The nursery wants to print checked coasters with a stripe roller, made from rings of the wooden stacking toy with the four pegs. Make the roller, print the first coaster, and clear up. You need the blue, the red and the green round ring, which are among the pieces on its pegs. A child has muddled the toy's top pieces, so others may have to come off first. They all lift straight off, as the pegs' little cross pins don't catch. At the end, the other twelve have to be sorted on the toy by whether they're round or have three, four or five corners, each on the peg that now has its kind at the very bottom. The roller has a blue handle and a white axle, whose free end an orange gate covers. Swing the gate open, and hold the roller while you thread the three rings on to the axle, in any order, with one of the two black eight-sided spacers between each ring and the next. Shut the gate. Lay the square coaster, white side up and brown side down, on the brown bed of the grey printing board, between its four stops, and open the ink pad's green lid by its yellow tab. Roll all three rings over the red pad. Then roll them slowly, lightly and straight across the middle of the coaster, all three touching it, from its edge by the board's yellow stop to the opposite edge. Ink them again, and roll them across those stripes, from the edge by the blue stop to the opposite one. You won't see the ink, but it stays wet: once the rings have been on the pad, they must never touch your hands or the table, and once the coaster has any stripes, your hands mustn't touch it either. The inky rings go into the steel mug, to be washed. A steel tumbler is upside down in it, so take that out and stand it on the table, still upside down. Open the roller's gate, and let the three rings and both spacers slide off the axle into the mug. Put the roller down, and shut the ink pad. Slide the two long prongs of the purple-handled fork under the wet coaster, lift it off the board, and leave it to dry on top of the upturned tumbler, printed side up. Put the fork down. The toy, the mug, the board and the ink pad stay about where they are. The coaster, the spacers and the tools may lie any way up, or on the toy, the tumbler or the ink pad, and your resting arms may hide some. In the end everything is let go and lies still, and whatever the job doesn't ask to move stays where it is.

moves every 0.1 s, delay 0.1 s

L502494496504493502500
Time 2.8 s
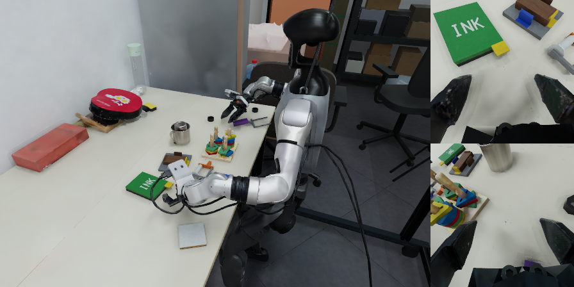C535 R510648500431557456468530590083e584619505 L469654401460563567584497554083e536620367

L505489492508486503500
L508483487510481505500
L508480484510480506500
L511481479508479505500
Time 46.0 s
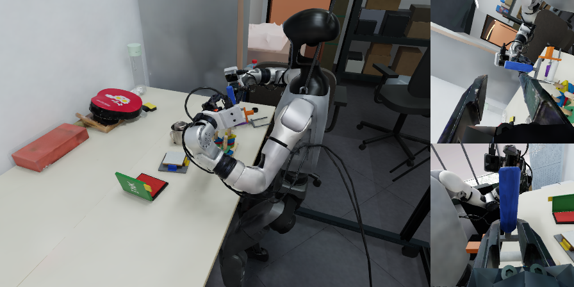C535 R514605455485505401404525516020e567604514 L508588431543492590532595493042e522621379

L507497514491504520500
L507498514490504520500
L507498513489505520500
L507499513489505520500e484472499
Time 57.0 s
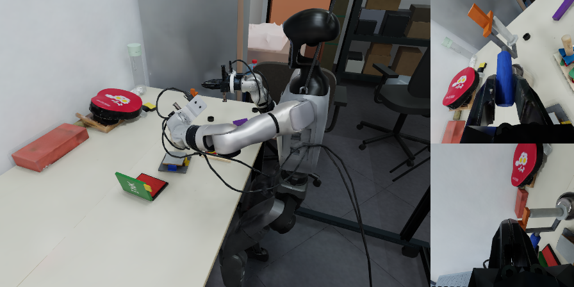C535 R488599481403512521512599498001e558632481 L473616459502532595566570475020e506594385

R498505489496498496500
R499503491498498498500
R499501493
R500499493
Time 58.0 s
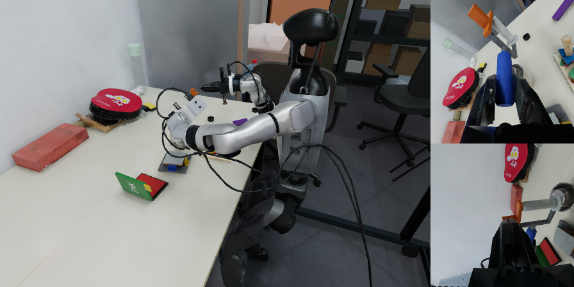C535 R487602478403518518517598492001e557632479 L473616459502532595566570475020e506594385

hold
hold
hold
hold
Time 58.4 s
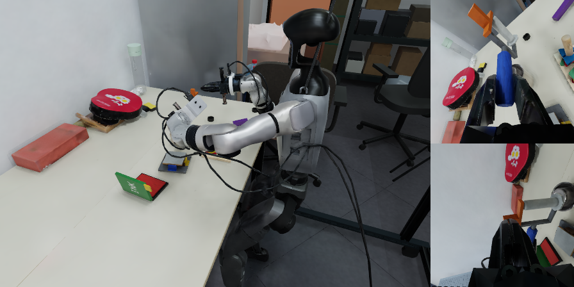C535 R487601478403517518516598493001e557632479 L473616459502532595566570475020e506594385

R498504494506496503500 L485498498500495501490
R496508489511493506500 L470495496499490501490
R495509489510493505500 L472496496499490501490
R494509486511491506500 L481500481498488500490
R494510485513490508500 L490505468498485500490
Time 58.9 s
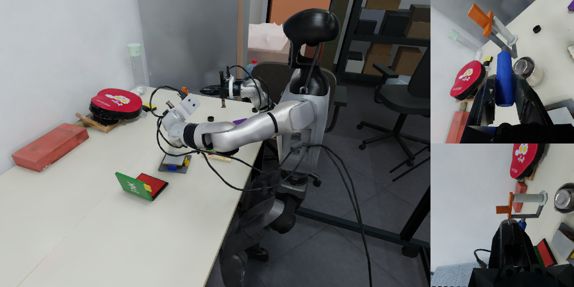C535 R486602475401507513508599507001e562633482 L465614457491532594567572482020e506593385

R495510488510492505500 L496506474498489500490
R495509488509493505500 L511516479497493499490
R495509489511492506500 L518520477497492499490
R496511490510493505500 L517520475497492499490
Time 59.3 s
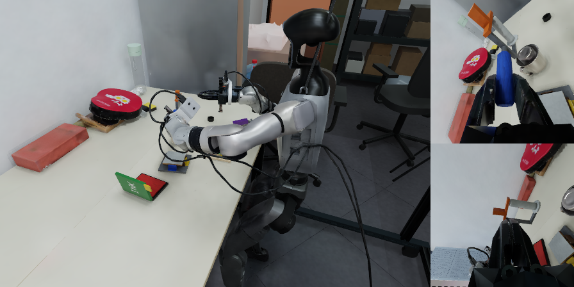C535 R484605471400499505500598520001e565633485 L464615447478532592569572491020e510590378

R496509491509493504500 L521519484497495499490
R497508492508494504500 L521518488498496499490
R497508494507495504500 L519519488497496499490
R497506495505496503500 L517517491498497499490
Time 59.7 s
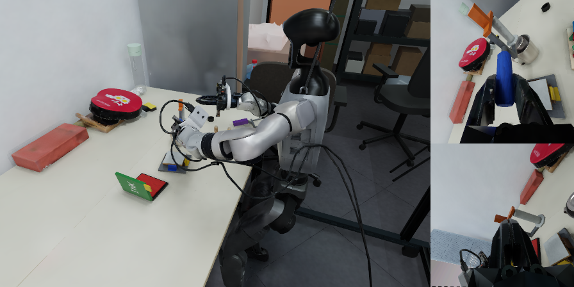C535 R483608467400493495492595531001e567632488 L470619441471533590569572496020e516588370

R498505497505497502500 L514515492498497499490
R499504499504498502500 L511513493498498499490
R498503498504498503500 L507511495
R497504497505497503500 L504509496
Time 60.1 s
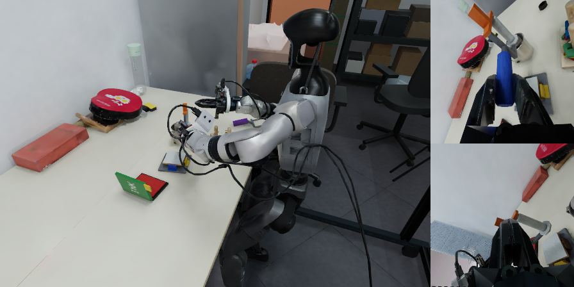C535 R482609465401490490487593536001e567632489 L473621439468533589569573498020e519587368

R497505497507497504500 L503508497
R498505497507497504500 L503508497
R497505496507496504500 L503508496
R498502498505498503500 L503508496
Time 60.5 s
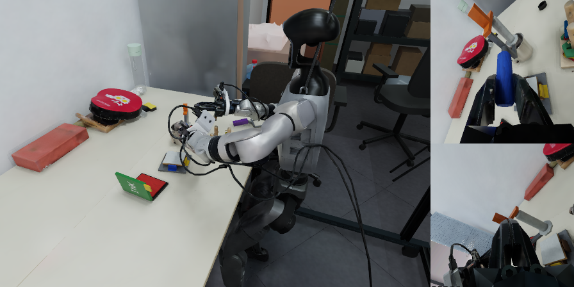C535 R481611463402487485482589542001e567631489 L474622439468533589569572498020e519587368

R499501501503499502500 L502506498
R500499503 L501504499
R500500504 L500502499
R499500504
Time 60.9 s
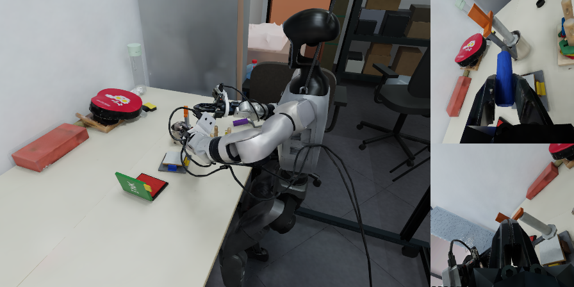C535 R481612462403485482479587544001e567631490 L474623438468535588569572497020e519587368

R499500504
R499499504
R500499503
hold
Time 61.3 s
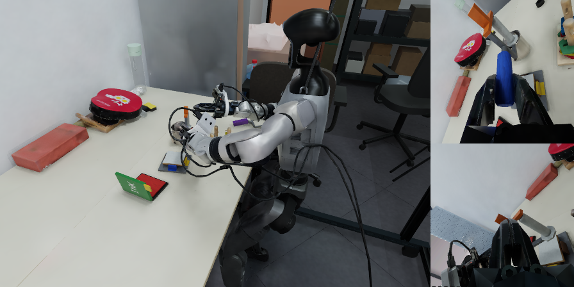C535 R481612462403485482479587545001e567631490 L474623438468535588569572497020e519587368

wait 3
R492498499
R483497497
R478498495499500500500
R479500494
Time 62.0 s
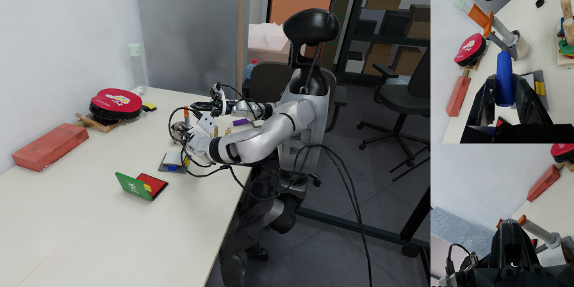C535 R476610462403484482478587545001e563630489 L474623438468535588570572497020e519587368

R487497491
R494494489
R499492486
R500489484
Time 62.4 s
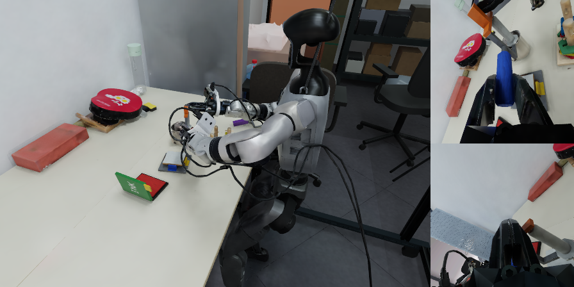C535 R473609459402486484480588544001e559630487 L474623438468535588570572497020e519587368

R501488481
R501489481
R501492480
R502495478
